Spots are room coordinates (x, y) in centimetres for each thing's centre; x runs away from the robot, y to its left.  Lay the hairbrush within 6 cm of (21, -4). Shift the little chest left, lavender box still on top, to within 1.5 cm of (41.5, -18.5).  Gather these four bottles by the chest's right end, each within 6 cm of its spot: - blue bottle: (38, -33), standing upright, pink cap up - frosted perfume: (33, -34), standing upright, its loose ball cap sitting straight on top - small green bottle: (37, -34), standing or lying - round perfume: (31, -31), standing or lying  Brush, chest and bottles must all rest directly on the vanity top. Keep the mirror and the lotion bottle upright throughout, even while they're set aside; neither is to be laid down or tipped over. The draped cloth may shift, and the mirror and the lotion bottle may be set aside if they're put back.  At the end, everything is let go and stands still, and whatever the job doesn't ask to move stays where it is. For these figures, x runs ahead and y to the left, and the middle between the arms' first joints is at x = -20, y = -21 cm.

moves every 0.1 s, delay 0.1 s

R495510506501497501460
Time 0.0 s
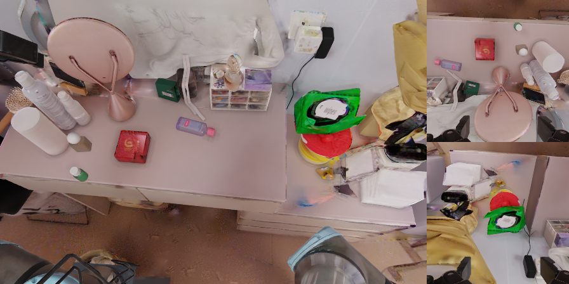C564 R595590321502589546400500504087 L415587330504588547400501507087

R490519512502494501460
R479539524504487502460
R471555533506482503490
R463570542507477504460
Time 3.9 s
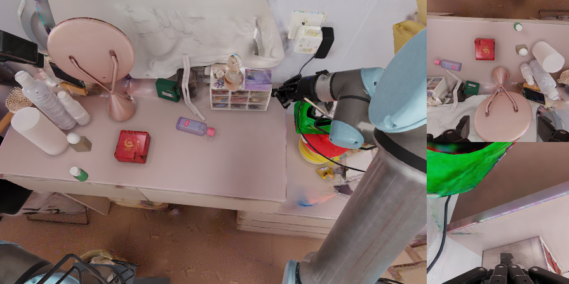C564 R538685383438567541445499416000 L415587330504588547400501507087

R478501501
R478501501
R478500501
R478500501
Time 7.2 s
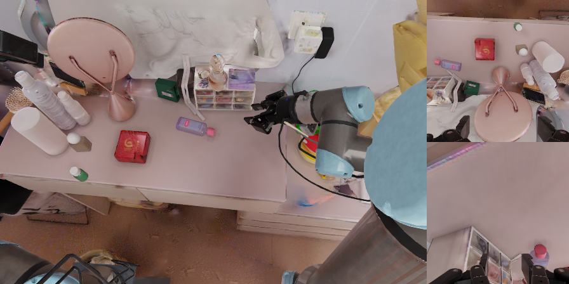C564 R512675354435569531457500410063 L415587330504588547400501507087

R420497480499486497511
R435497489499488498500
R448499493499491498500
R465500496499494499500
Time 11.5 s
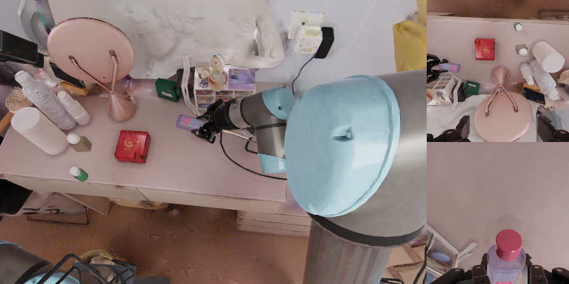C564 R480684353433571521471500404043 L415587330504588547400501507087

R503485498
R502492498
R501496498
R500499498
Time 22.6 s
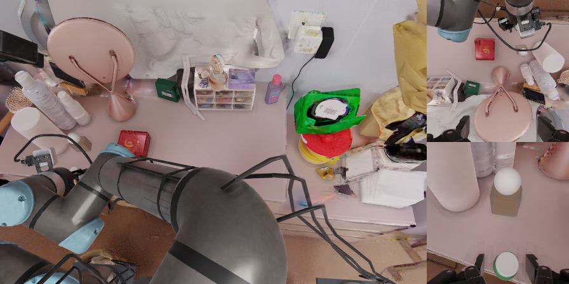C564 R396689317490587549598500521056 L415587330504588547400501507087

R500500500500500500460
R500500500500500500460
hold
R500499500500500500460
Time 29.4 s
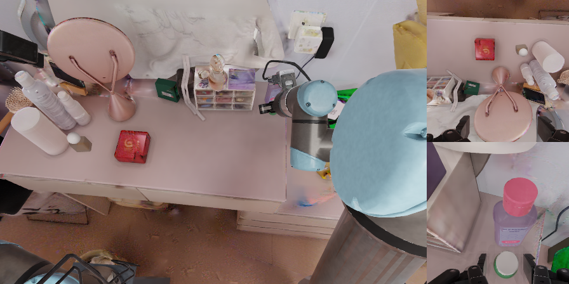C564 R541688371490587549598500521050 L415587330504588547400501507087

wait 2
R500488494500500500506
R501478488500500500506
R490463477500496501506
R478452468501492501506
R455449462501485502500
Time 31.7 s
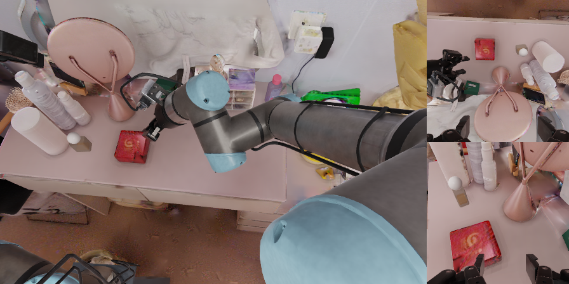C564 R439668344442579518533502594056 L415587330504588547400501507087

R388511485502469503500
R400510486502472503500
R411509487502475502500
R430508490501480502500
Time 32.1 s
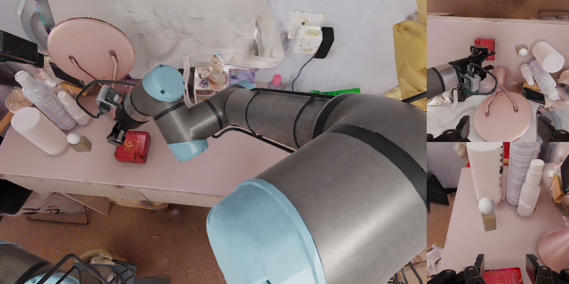C564 R415670341437577505509501600056 L415587330504588547400501507087

R445507492501485501500
R463505494500490501500
R477504496500494501500
R487503497500497500500
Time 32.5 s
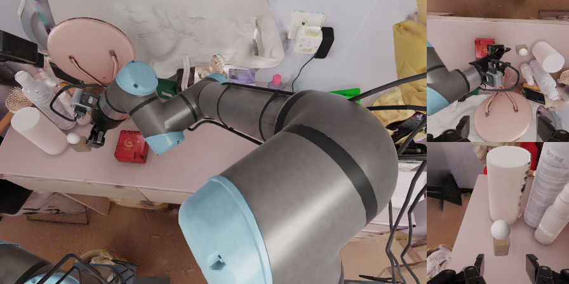C564 R405671340436577500500500600056 L415587330504588547400501507087

R494503498
R497503498
R498503499
R499503499
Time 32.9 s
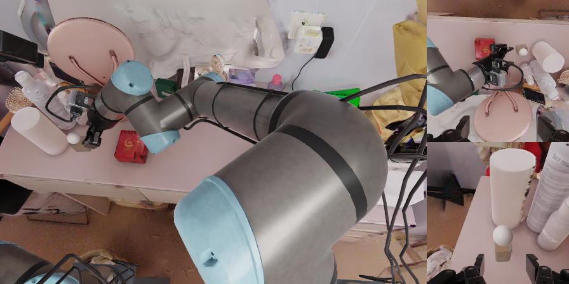C564 R404671339436577499499500600056 L415587330504588547400501507087

R499502500
hold
hold
hold
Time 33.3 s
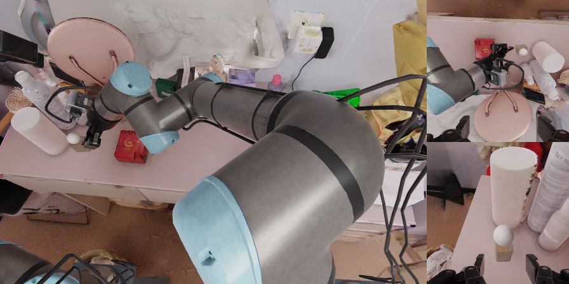C564 R403673339436577499499500600056 L415587330504588547400501507087

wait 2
R493508500500499500500
R486517500
R475528500500497500500
R467537499500496500500
R466539499500496500500
R467537499500496501500
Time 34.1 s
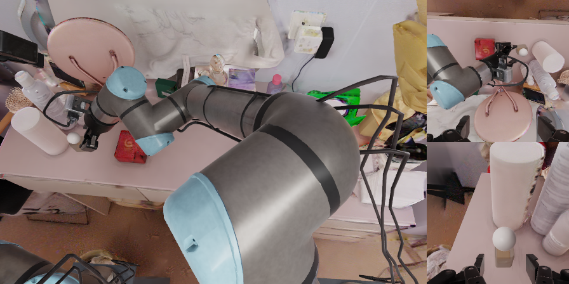C564 R396680339436577497496500600056 L415587330504588547400501507087

R474530499
R479524500
R485517500
R489512500
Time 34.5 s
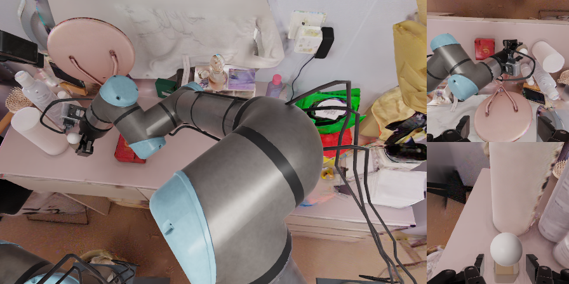C564 R391687339436577496494500600056 L415587330504588547400501507087

R493507499
R496504499
R498502499
hold
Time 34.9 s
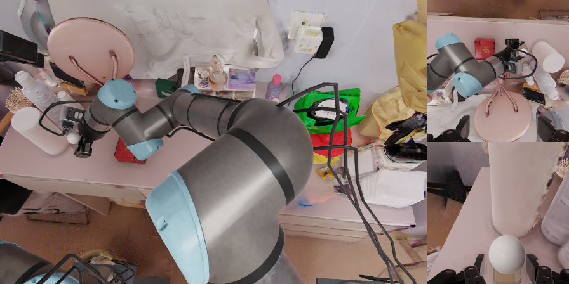C564 R390688339436577496494500600056 L415587330504588547400501507087

hold
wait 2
R500500500500500500460
R500499500500500500460
R500499500500500500460
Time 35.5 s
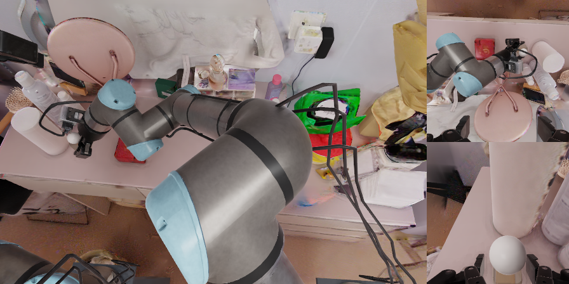C564 R390688339436576496494500600051 L415587330504588547400501507087

hold
R500499500500500500460
R500499500500500500467
R503489501500500500469
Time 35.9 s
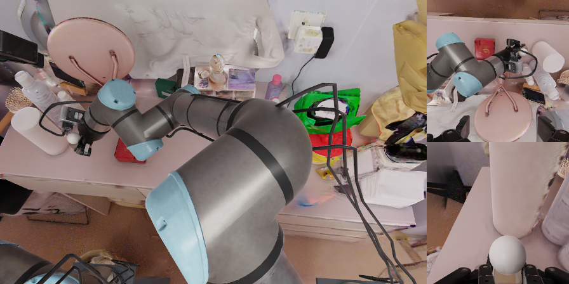C564 R390688339436576496494500600031 L415587330504588547400501507087

R505478501500500500469
R506472501500500500469
R507468501
R506476501
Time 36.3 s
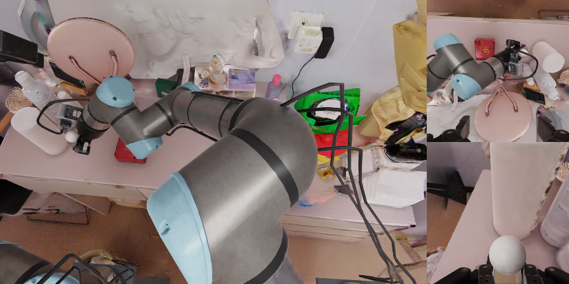C564 R390683339436577496494500600031 L415587330504588547400501507087

R505483501
R503490501
R502495501
R502497501
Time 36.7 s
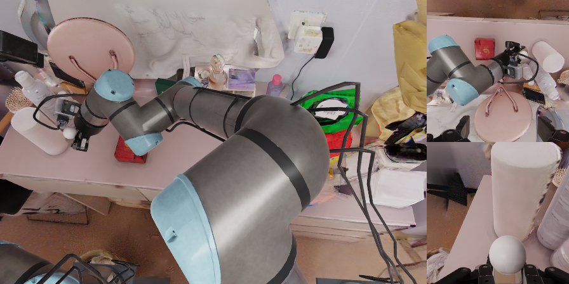C564 R391680339436577496494500600031 L415587330504588547400501507087

R501498501
R501499501
hold
hold
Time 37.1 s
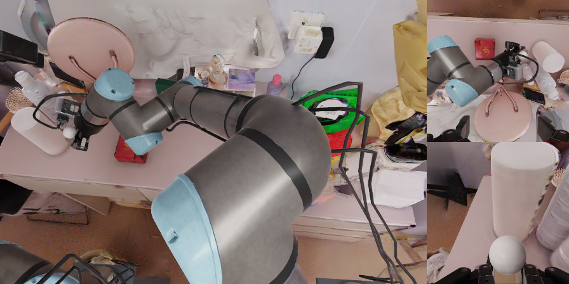C564 R392679339436577496494500600031 L415587330504588547400501507087

hold
R511496501500502500490
R522493502500504500490
R543486505500510500490
R562480507500514500490
R579477508500518500490
R592475509500521500490
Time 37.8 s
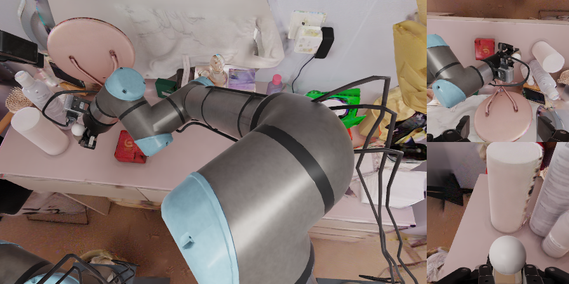C564 R403676340436576501502500600031 L415587330504588547400501507087

R600477509500523500490
R605480509500524500490
R607486509500524500490
R609491509500524500490
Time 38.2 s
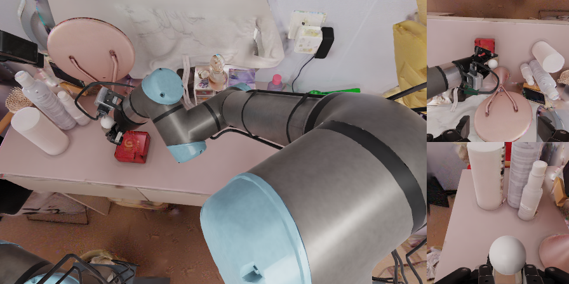C564 R427670343437576513521501598031 L415587330504588547400501507087

R609497509500525499490
R610501509500525499490
R610505509500525500490
R610507509500525500490
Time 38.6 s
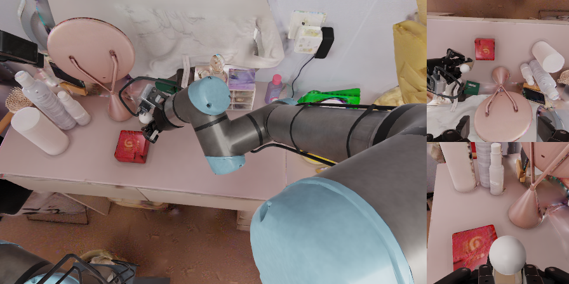C564 R457669346442577527543500590031 L415587330504588547400501507087

R610509510500525500490
R610510509500525500490
R610511510500524500490
R610512509500524500490
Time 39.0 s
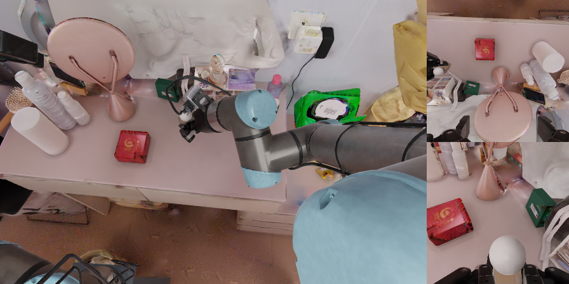C564 R480671348448577537559500581031 L415587330504588547400501507087

R610514510500524500490
R609515510500525500490
R609516510500525500490
R609517510500525500490
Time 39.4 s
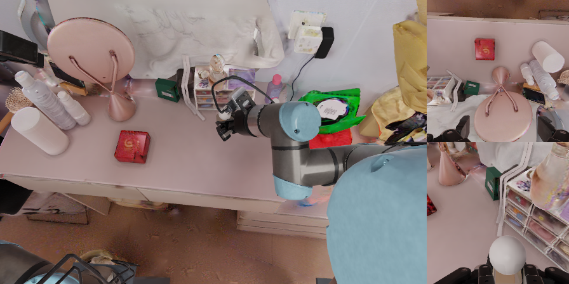C564 R507675351456577547574501567031 L415587330504588547400501507087

R602517510500523500490
R595518510500522500490
R575521511500517500490
R558526511500514500490
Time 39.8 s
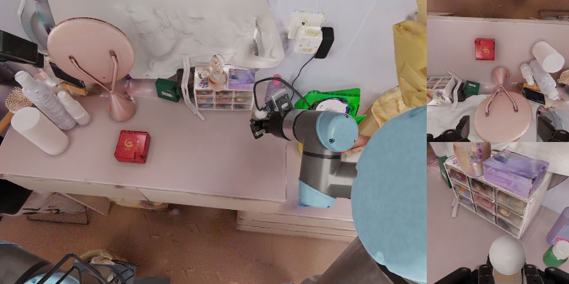C564 R533679354467576555586500551031 L415587330504588547400501507087

R536526510500509500490
R521525509500506500490
R510521507500503500490
R504516506
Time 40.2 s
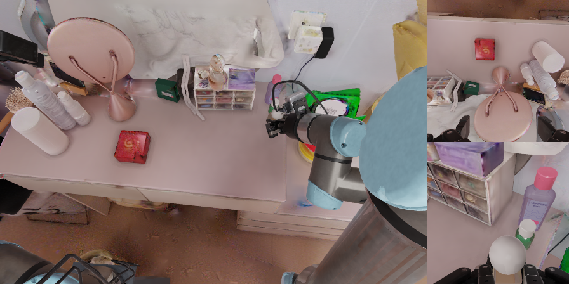C564 R539684356470576557589500546031 L415587330504588547400501507087

R502511505
R501507503
R500504502
R500503501
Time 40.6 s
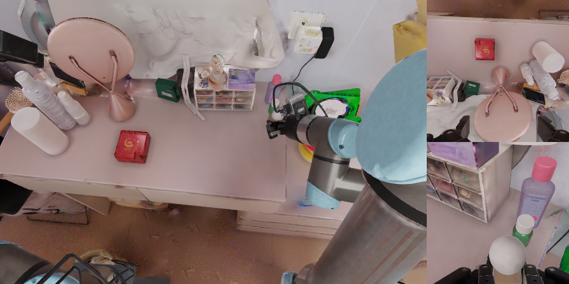C564 R540687357471576558589500545031 L415587330504588547400501507087

R500502501
hold
hold
hold
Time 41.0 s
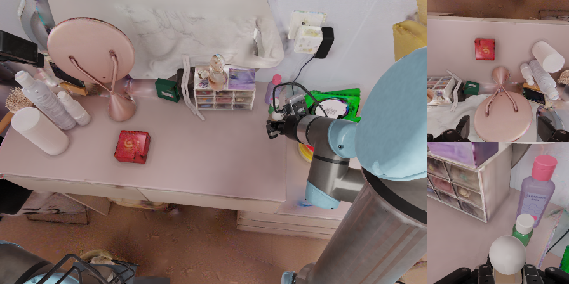C564 R540687357471576558589500545031 L415587330504588547400501507087

R500500500500500500520
R500500500500500500520
R500499500500500500520
R500499500500500500520
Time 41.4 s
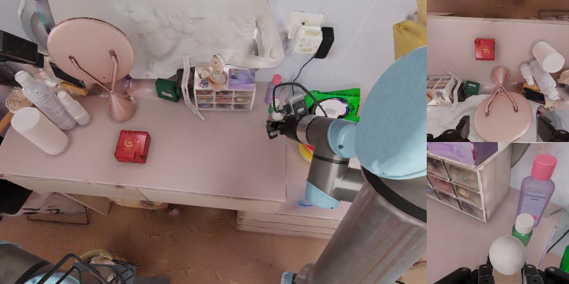C564 R540687358471576558589500545031 L415587330504588547400501507087

R500499500500500500520
R500500500500500500505
R500499500
hold
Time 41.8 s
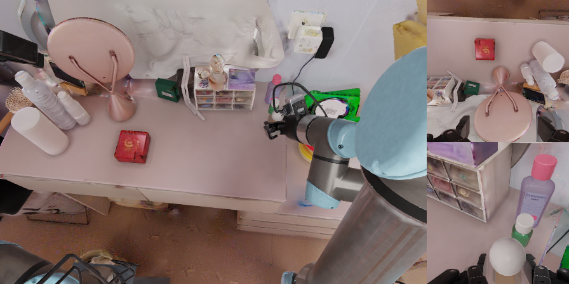C564 R540687358471576557589500545051 L415587330504588547400501507087

R503490493500500500510
R506480486500500500510
R505463484501503500510
R504449484502506500510
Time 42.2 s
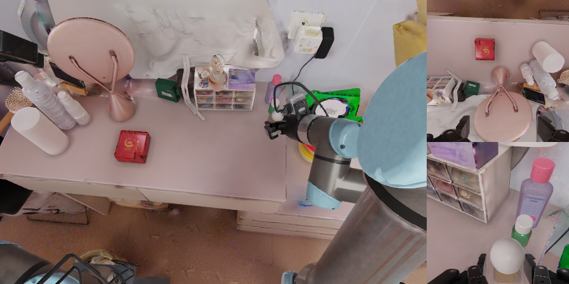C564 R540682355471576558589500545059 L415587330504588547400501507087

R490436498505514499500
R477427511507520499500
R454428518511530499500
R437429523515539499500
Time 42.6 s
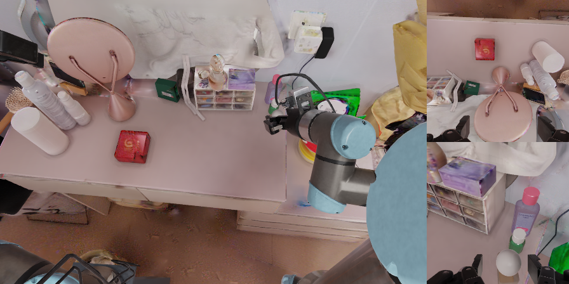C564 R537669356479574564594497534061 L415587330504588547400501507087

R421437519518545500500
R409442515521549500500
R403450509522550500500
R400455504523550500500
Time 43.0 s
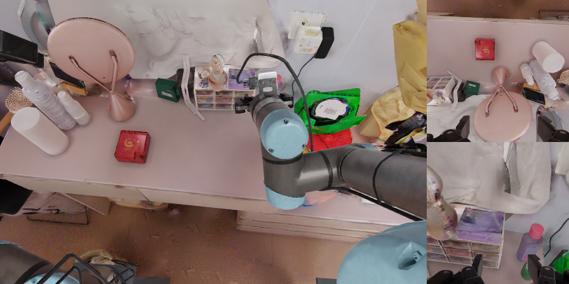C564 R516653362512564576599494490061 L415587330504588547400501507087

R407462501521546499500
R415467498519541499500
R431474497516532498500
R445480498513525498500
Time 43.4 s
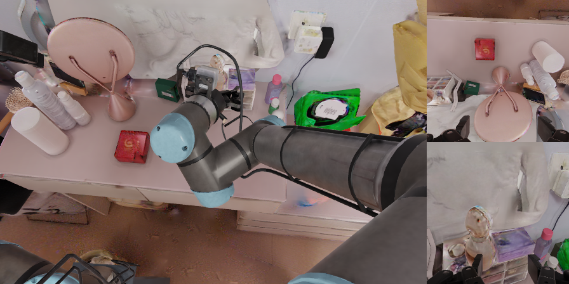C564 R496645362540552576589498455061 L415587330504588547400501507087

R463487498509516499500
R477492499505509499500
R488497500503505499500
R494499500
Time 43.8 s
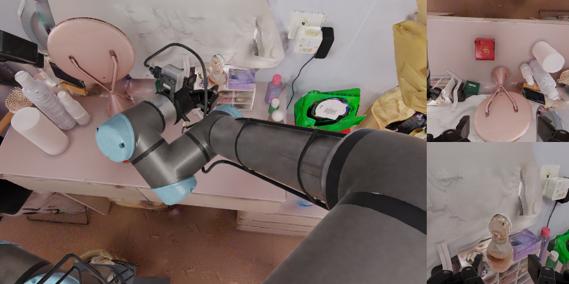C564 R489642361548547574584500446061 L415587330504588547400501507087

R497501500
R499502500
R500502500
hold
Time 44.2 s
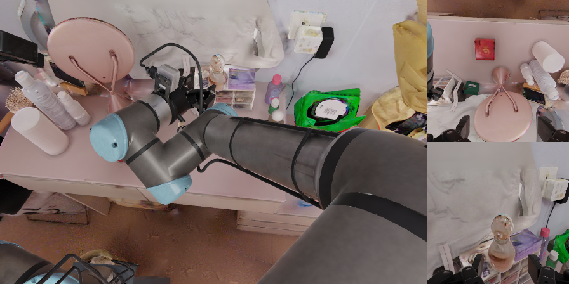C564 R489642361549546574584500445061 L415587330504588547400501507087

hold
hold
hold
hold
R506506509500500501519
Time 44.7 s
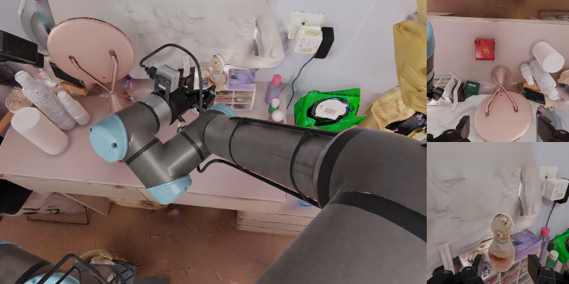C564 R489643361549546574584500445061 L415587330504588547400501507087

R512511517499500501519
R519518529499500500519
R525524538500500500519
R526524539500500500510
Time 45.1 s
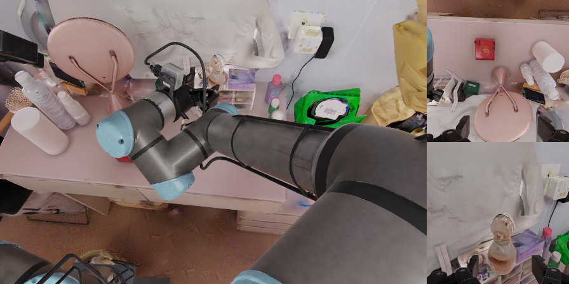C564 R492646366548547574584500445080 L415587330504588547400501507087

R525522538
R520518531
R516514524
R511510517
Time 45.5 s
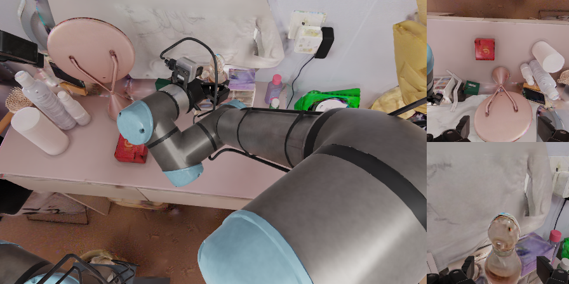C564 R498651375548547574584500445080 L415587330504588547400501507087

R508507512
R505504508
R503502505
R501501503
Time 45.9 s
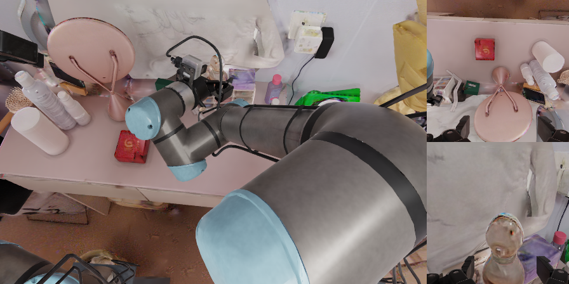C564 R499653377548547574584500445080 L415587330504588547400501507087

R500500502
hold
hold
hold
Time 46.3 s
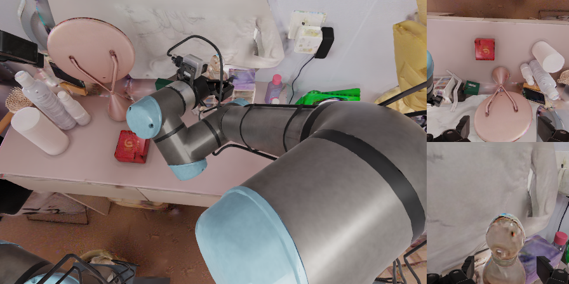C564 R499653378548547574584500445080 L415587330504588547400501507087

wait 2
R500500500500500500460
R500500499500500500460
R500500499500500500460
hold
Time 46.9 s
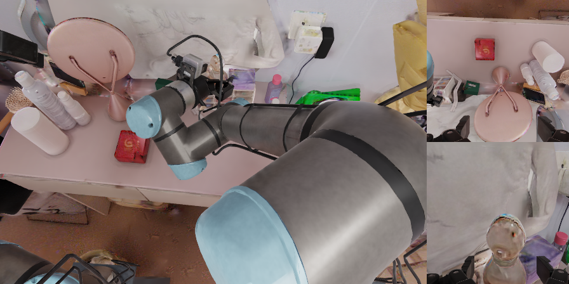C564 R499653378548547574584500445070 L415587330504588547400501507087

R500499499500500500460
R500499499500500500460
R500499499500500500460
R500499499500500500460
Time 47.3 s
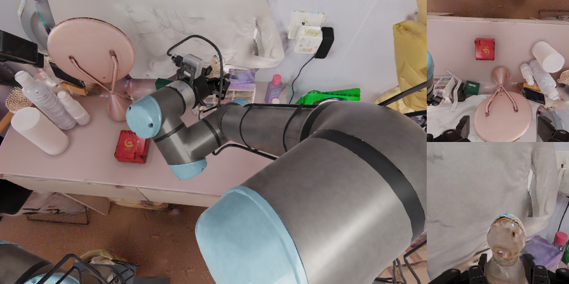C564 R499653377548547574584500445049 L415587330504588547400501507087

R498489497500500500460
R496478495
R495472494
R495469493
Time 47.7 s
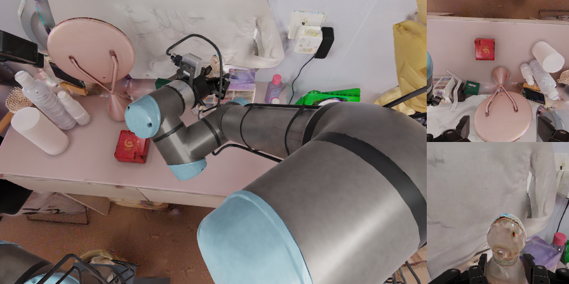C564 R499649376548547574584500445049 L415587330504588547400501507087

R496475496
R497483497
R498490499
R499494500
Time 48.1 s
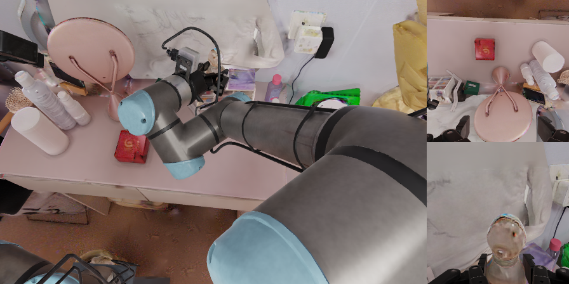C564 R498645375548547574584500445049 L415587330504588547400501507087

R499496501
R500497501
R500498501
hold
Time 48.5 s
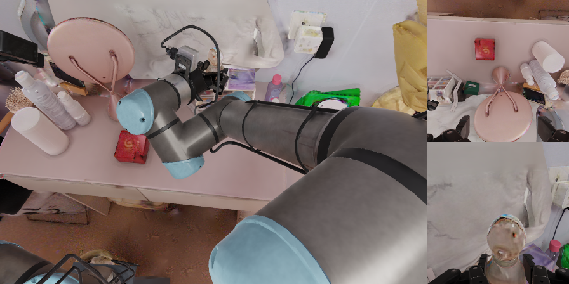C564 R498644375548547574584500445038 L415587330504588547400501507087

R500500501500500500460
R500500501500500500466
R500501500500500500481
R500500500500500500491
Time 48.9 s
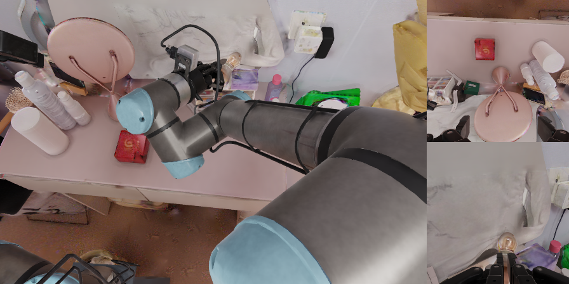C564 R498644375548547574584500445002 L415587330504588547400501507087

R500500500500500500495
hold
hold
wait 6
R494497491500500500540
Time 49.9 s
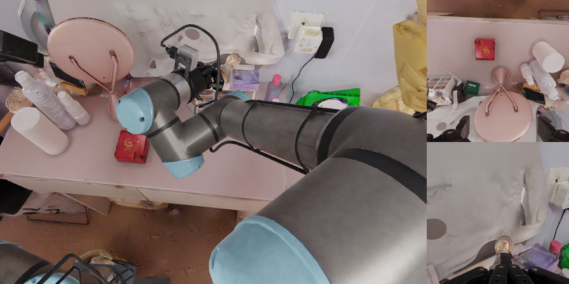C564 R498644375548547574584500445000 L415587330504588547400501507087

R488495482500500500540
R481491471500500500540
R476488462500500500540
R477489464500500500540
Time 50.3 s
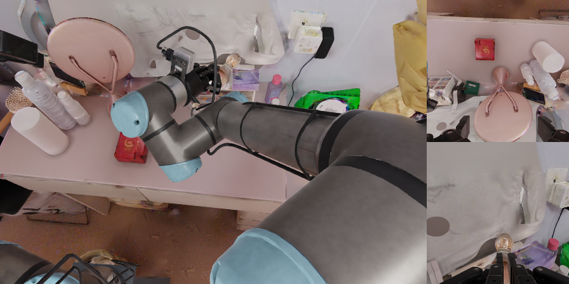C564 R494642370548547574584500445030 L415587330504588547400501507087

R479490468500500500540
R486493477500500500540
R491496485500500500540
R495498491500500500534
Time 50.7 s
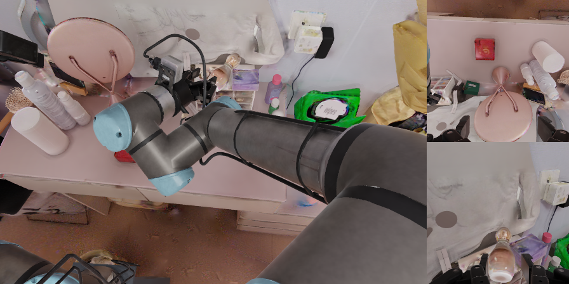C564 R490640364548547574584500445058 L415587330504588547400501507087

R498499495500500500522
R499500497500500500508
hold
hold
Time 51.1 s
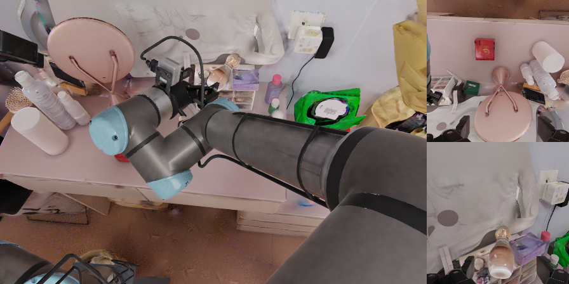C564 R489640363549547574584500445080 L415587330504588547400501507087

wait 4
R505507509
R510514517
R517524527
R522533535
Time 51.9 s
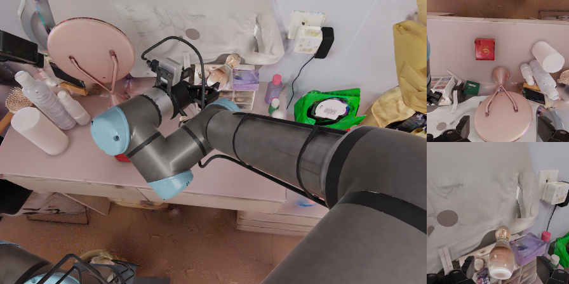C564 R491642366548547574584500445080 L415587330504588547400501507087

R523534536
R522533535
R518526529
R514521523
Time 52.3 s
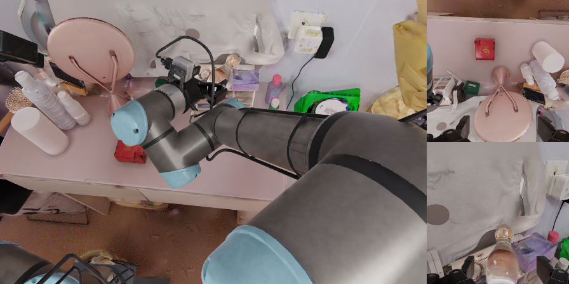C564 R496650374548547574584500445080 L415587330504588547400501507087

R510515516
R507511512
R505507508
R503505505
